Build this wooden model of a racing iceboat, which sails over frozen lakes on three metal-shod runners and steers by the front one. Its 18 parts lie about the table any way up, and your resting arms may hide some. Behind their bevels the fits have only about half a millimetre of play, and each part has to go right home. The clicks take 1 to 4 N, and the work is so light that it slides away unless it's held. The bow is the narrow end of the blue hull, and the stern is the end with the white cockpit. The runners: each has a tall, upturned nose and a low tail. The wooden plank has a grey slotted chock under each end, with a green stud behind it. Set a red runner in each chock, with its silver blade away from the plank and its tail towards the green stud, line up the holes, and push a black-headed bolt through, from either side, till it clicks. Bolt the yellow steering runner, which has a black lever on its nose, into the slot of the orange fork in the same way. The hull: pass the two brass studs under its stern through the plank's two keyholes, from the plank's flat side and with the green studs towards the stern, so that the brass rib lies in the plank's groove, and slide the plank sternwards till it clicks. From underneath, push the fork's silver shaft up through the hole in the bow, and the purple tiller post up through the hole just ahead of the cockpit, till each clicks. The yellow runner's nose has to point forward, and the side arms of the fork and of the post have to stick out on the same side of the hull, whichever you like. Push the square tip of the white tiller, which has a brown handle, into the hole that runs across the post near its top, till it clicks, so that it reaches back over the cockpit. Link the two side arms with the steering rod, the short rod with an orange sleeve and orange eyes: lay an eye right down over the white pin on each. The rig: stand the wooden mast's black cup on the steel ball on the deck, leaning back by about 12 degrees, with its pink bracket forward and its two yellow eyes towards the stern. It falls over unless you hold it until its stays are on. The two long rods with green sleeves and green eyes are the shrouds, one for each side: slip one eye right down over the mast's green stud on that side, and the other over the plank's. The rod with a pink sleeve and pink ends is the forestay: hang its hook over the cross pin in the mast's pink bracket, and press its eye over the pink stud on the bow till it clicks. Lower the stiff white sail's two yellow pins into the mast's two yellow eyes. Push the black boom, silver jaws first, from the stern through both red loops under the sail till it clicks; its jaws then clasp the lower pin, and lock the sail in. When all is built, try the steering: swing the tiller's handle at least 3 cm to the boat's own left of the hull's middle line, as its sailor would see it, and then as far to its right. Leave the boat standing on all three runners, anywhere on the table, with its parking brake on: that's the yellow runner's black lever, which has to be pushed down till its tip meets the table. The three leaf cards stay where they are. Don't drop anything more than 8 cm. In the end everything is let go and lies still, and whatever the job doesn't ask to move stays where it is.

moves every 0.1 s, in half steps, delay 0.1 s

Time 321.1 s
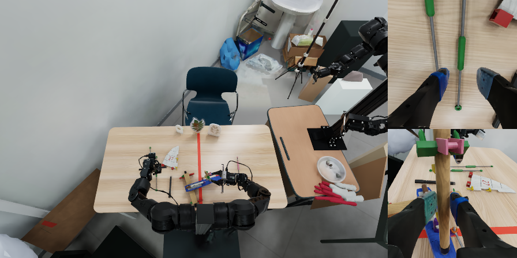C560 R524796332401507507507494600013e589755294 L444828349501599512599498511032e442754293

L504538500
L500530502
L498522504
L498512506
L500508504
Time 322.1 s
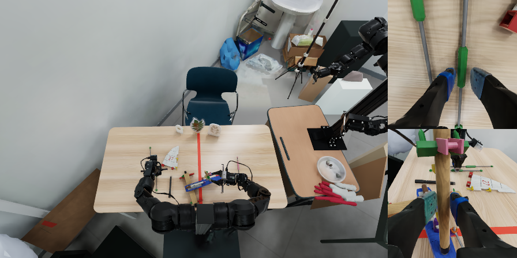C560 R524796332401507507507494600013e589755294 L445836349500599512599499511008e447757296

L500500502500500500492
L500500502500500500492
L500500500500500500492
L500492500
L502484502
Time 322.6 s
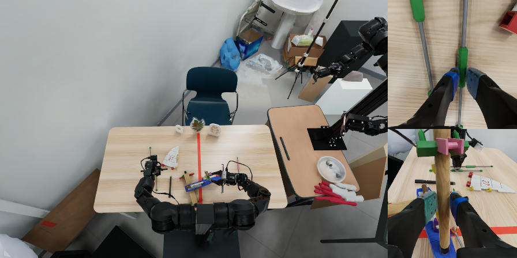C560 R524796332401507507507494600013e589755294 L445835349500599512599499511008e446756296

L502474502
L500468502
L500464502
L502462504
L502476502
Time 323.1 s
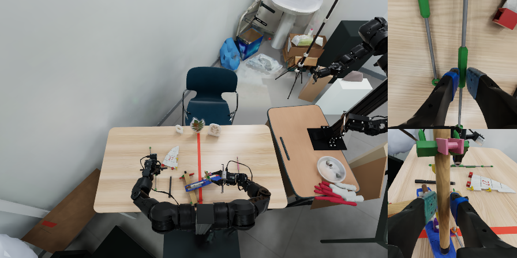C560 R524796332401507507507494600013e589755294 L444828349499599511600500510008e443755294

L502490502
hold
hold
hold
hold
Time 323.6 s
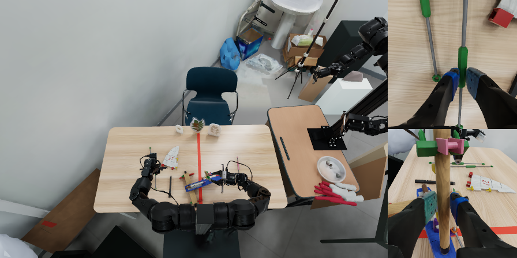C560 R524796332401507507507494600013e589755294 L445827349500599512600499510008e441754292

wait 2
L519480491506508494492
L535458482513516489492
L550462473517522485492
L562474467519526483492
L568480462519528481492
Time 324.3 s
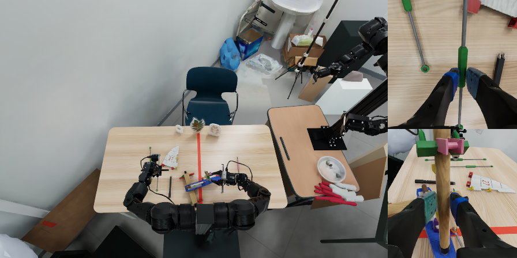C560 R524796332401507507507494600013e589755294 L453820344511597521599489497009e435752284

L566480461519528481492
L564478463521528481492
L564480461519528481492
L562480461519528483492
L564478461519528481492
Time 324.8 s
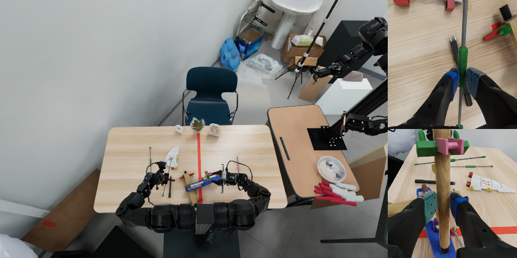C560 R524796332401507507507494600013e589755294 L469815335533589533593476471009e430748273

L564478461519528481492
L562480461519526483492
L562480459519526483492
L562480459519526481492
L562482457519528481492e501502478
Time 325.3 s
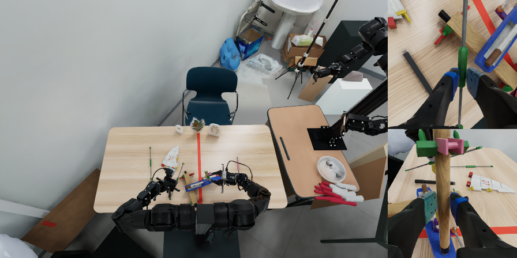C560 R524796332401507507507494600013e589755294 L485809327555575538579470446009e428745268

L562482457519528481492e505506480
L562478461517526481492
L564478461517526481492
L541488474511516487492
L535490476509514488492
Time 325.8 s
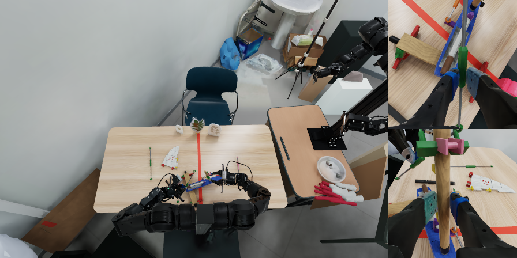C560 R524796332401507507507494600013e589755294 L498804318572560535561470426009e429745264

L537488478511514489492
L541488474509514488492
L529492482506510492492
L525498489504508494492
L524504495502506494492
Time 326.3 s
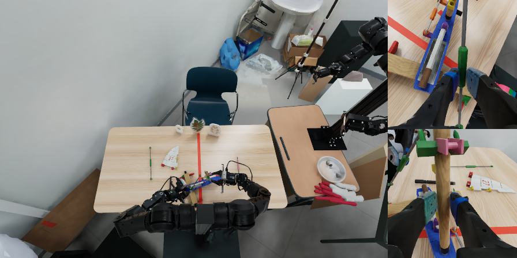C560 R524796332401507507507494600013e589755294 L505802314579553532552473419009e430748264

L522506497502504496492
L516508501
L516506501502502498492
L516506501502504496492
L516506501
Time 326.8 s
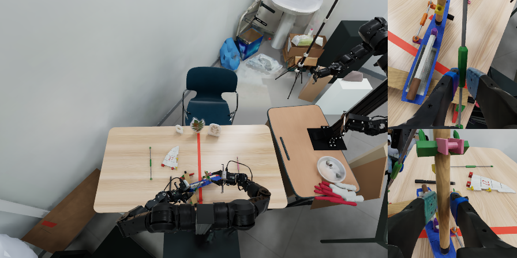C560 R524796332401507507507494600013e589755294 L510803314581550530549472417009e432751264

L512504501
L508502500
hold
hold
hold
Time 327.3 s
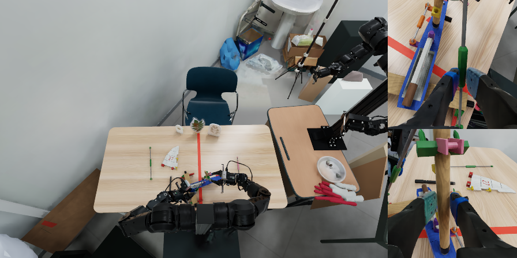C560 R524796332401507507507494600013e589755294 L511804314582549530548472417009e433752264

hold
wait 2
L504504500
L508508500
L508506500498500502492
L504502500
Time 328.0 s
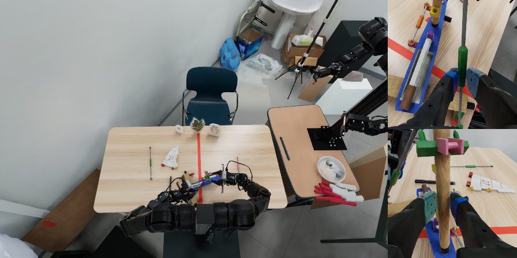C560 R524796332401507507507494600013e589755294 L512805314581550529547472417009e434753264

hold
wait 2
L500496498500500498492
L498492498500500496492
L502496498
L504502500
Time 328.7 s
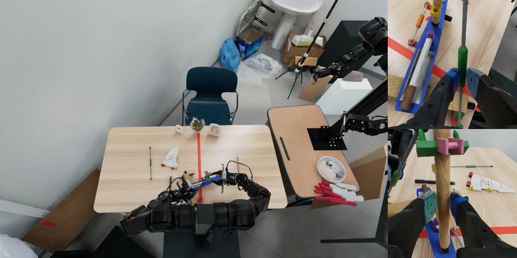C560 R524796332401507507507494600013e589755294 L512805314581550530548472417009e434754264

hold
hold
hold
hold
L496500498498502500492
L492498496
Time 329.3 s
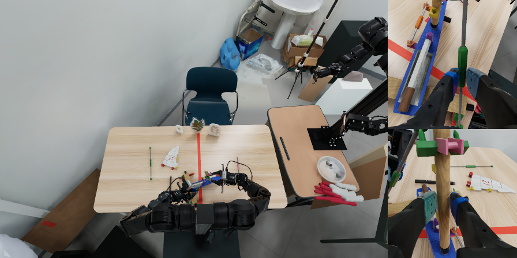C560 R524796332401507507507494600013e589755294 L513804314582549529547471417009e434754264

L496500500
L500504502
L502502502
hold
hold
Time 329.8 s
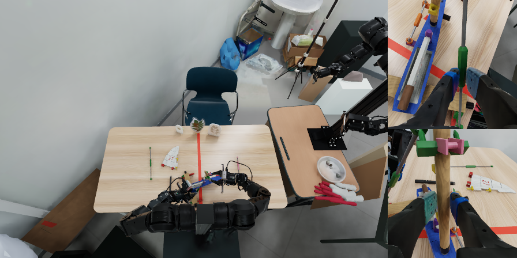C560 R524796332401507507507494600013e589755294 L513805313582550529547471417009e434754265

hold
L504500502
L504502502
L504504502
L504504502
L504504502
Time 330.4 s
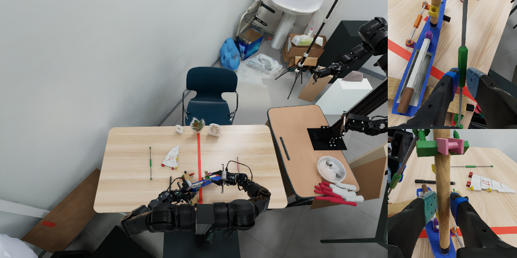C560 R524796332401507507507494600013e589755294 L514805314582549529547471417009e435755265

L504504502
L506504502
L508506504
L510506505
L510506503
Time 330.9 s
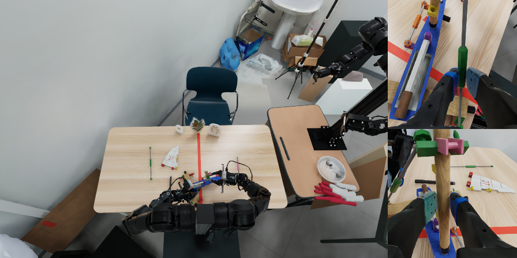C560 R524796332401507507507494600013e589755294 L515807314582549529547471417009e436756265

L506502502
hold
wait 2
L502502500
L504502500
hold
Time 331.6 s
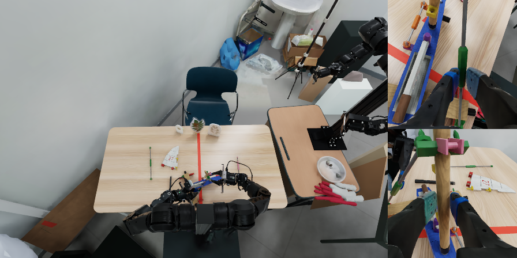C560 R524796332401507508507494600013e589755294 L516807315582549529547471417009e437757266

hold
L500502500500502500514
L500502500500502500508
L500502500500500500505
L498500500
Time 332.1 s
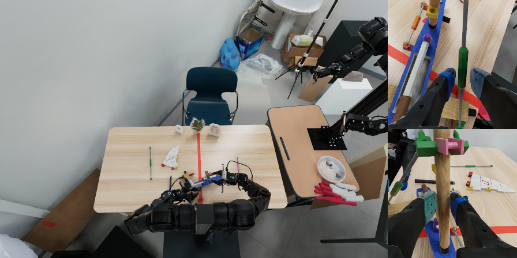C560 R524796332401507508507494600013e589755294 L516807315582549529546471416017e437757266

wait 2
L472486493
L447472485
L443472487500498502500
L446488507498488506500
L442504527493478510500
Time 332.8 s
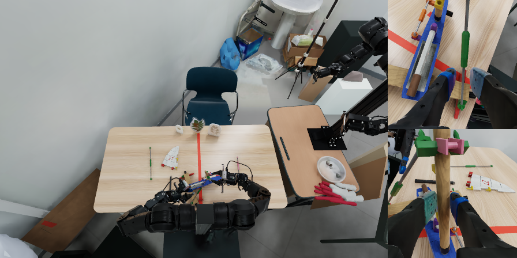C560 R524796332401507508507494600013e589755294 L506804313581551530549470418017e431749264

L448508527493480510500
L448512529493480510500
L440516533493476512500
L446516529495480512500
L446516529493480512500
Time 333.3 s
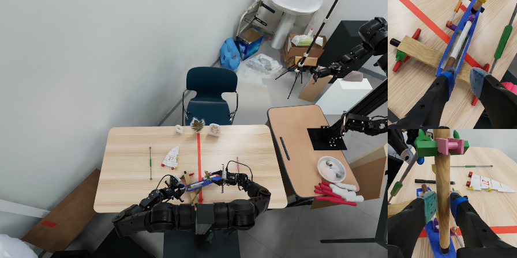C560 R524796332401507508507494600013e589755294 L494806321570559541566471430017e429745264

L440516535491474512500
L446512531495478512500
L446512531495480510500
L440514537493476512500
L444512535495478512500
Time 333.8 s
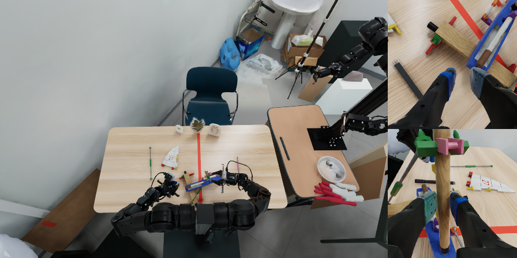C560 R524796332401507508507494600013e589755294 L481811329555568549580473447017e428744264

L448508533495480510515
L438514537493476512515
L446510535495478510509e506512500
L450508535495478510500e508516500
L442512537495474510500
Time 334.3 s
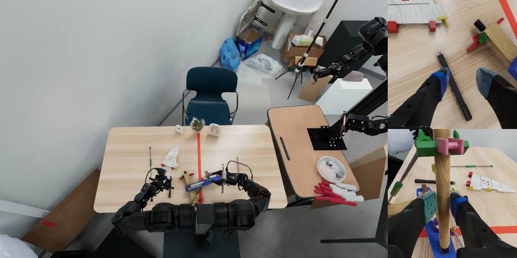C560 R524796332401507508507494600013e589755294 L468814337540575554590478463031e429746266

L448512529495478510500
L448510533495478510500
L444512537493476510500
L448508533496478508500
L448508535496478508500
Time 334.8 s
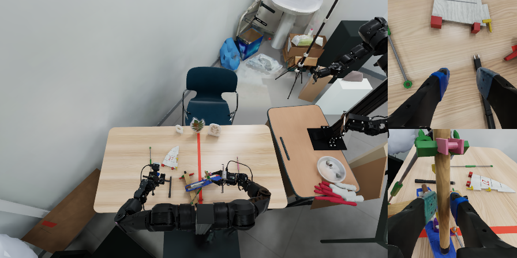C560 R524796332401507508507494600013e589755294 L455817344522580555597485483031e431750269

L440512537493474510500
L448508533495478510500
L448508531495480510500
L450510531495480510500
L450510527495480510500
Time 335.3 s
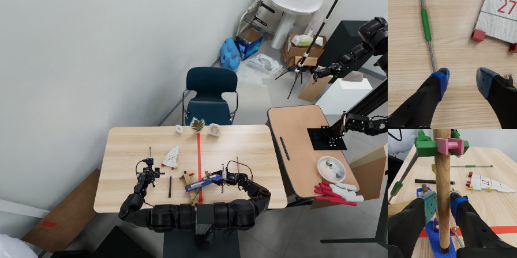C560 R524796332401507508507494600013e589755294 L442820352505584554600493502031e434753274

L469508516496486506500
L479512515498492504500
L483516515498494502500
L483516513498494502500
L485512511500494504500
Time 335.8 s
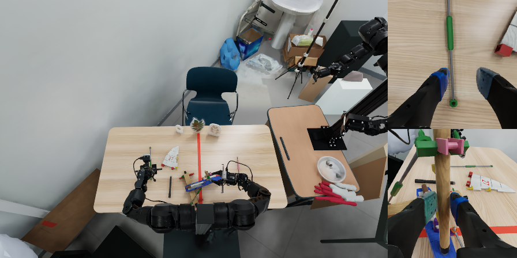C560 R524796332401507508507494600013e589755294 L436823356498586552599496511031e437755280

L487510509
L491510510500498502500
L487510509498496502500
L489510509
L492508508500496502500
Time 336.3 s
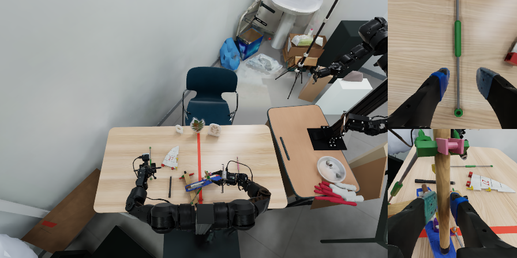C560 R524796332401507508507494600013e589755294 L434826358496586551599497514031e439757283

L494504504
hold
L496498502
L496498502
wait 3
L498514508
L497526514
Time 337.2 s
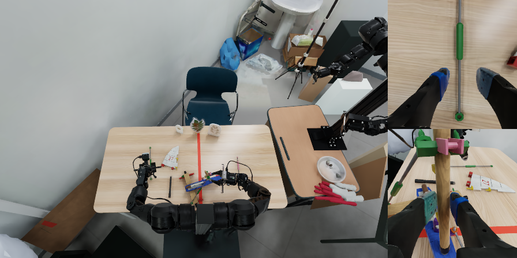C560 R524796332401507508507494600013e589755294 L433827360493586551599499515031e441757285

L503534514
L501534516
L497528514
L497522510
L496516506
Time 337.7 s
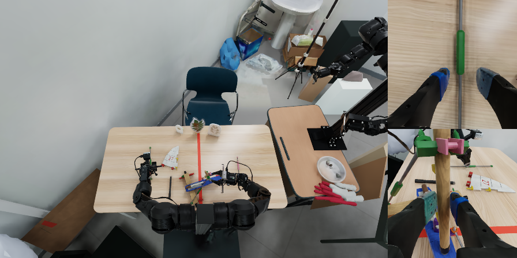C560 R524796332401507508507494600013e589755294 L433834363494586551599498515031e446759292

L500510504
L500504502
hold
L502502500502500500469
L502502500502500500469
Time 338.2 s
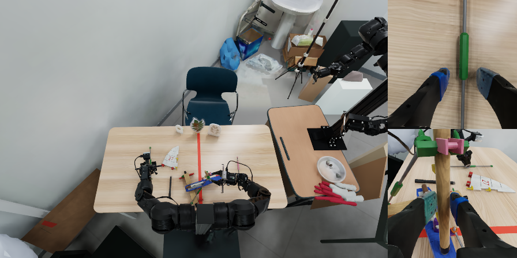C560 R524796332401507508507494600013e589755294 L433835364493586551599498516018e448759294

L504502498500500500483
L504502498500502498492
L502502496500502498492
L502502498500500500492
L502496498
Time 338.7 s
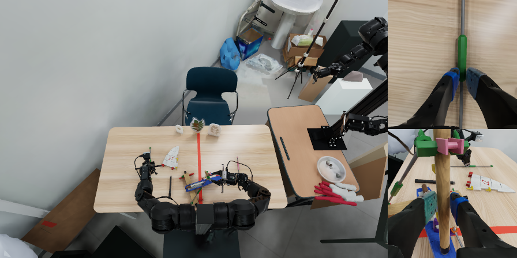C560 R524796332401507508507494600013e589755294 L433835365494585552599498515009e447759294

L502490496
L500476498
L498468498
L500464500
L504464500
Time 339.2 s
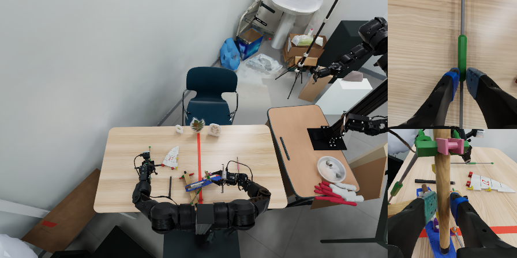C560 R524796332401507508507494600013e589755294 L433829364493585552599499515008e444758291

L502478498
L502492500
L502502496
L502502496
L502502496
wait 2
L512482493504508496492
L525462489510518495492
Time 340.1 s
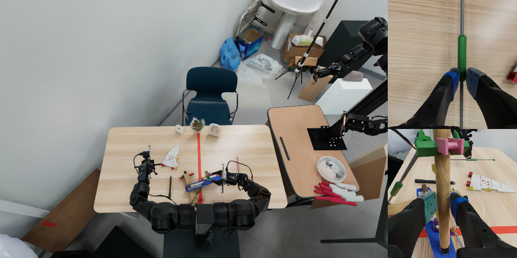C560 R524796332401507508507494600013e589755294 L434826364495585553599498513008e441757287

L535466486516526493492
L547480484519530491492
L549488479519532491492
L547486478521532491492
L543486478521532491492
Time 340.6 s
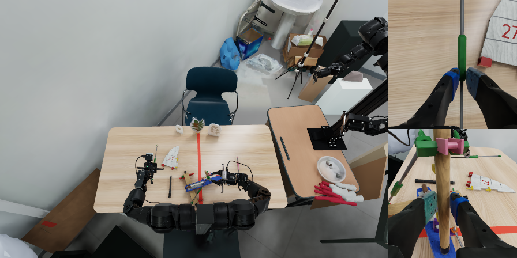C560 R524796332401507508507494600013e589755294 L445819360515575565599491487008e436755278

L545488478518532493492
L543488478518530493492
L545488478518530493492
L545490474516532493492
L545488476518532493492
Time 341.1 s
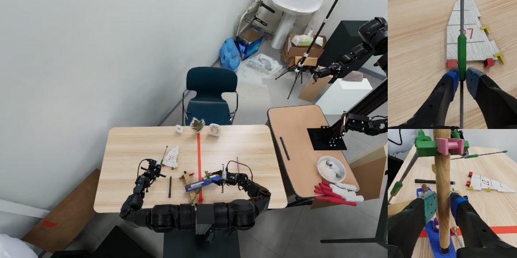C560 R524796332401507508507494600013e589755294 L456815356539560570590489459008e434754274

L543488478518532493492
L543492476516532493492
L541492476516530493492
L541490478519530491492
L545490480519530491492
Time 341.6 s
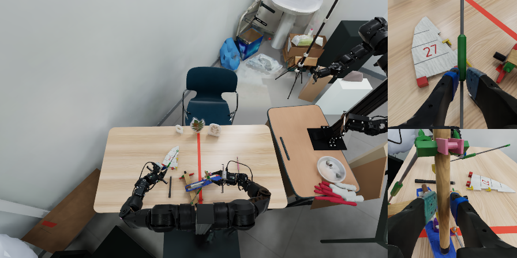C560 R524796332401507508507494600013e589755294 L468811351562544565574494433009e434754273

L545490480517530491492
L543486482519530491492
L543486482519530491492
L543488480519530491492e503498528
L543488482518530493492e504496532
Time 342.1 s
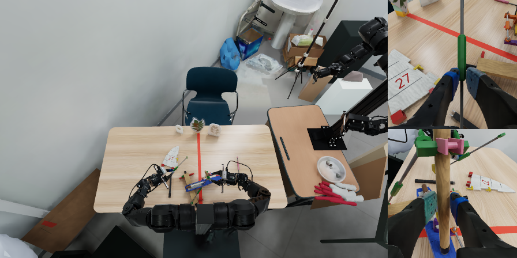C560 R524796332401507508507494600013e589755294 L480807345581528551553502415009e436755277

L543490480518530495492
L543486482518530493492
L543488482519530491492
L543486484521530491492
L541488484518528493492
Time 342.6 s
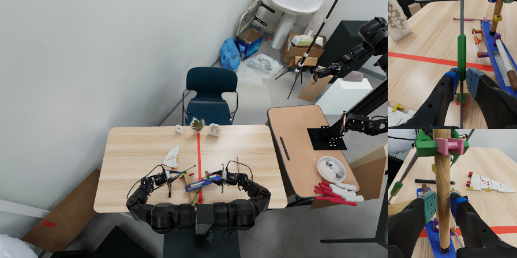C560 R524796332401507508507494600013e589755294 L491804339594515530528515405009e439756284

L535490486516524495492
L525492489512518497492
L522500497506512498492
L518506503504506498492
L518508503
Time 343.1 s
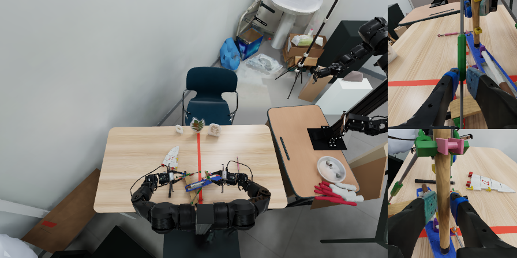C560 R524796332401507508507494600013e589755294 L498802337598509518515524404009e443758288

L514508501502504500492
L514508501
L514506503502504500492
L514506503
L508504502
